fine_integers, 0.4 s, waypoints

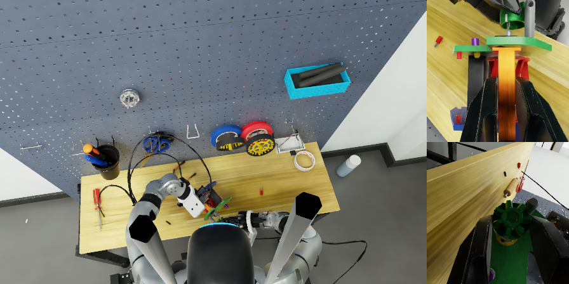R 207 -33 73, 5 92 -38, -25 38 89, 31. L 262 26 110, -18 -61 -77, -60 69 -41, 13. Camera 6 17 1128, 43 -3 -90, -4 -100 1
20666,-3348,7326,-2689,24569,16328,3055,26199,2592,10979,7648,-25346,7964,1279

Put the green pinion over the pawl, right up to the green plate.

20903,-3497,7388,-2605,24506,16257,1820,26212,2576,10988,7652,-25348,7963,0
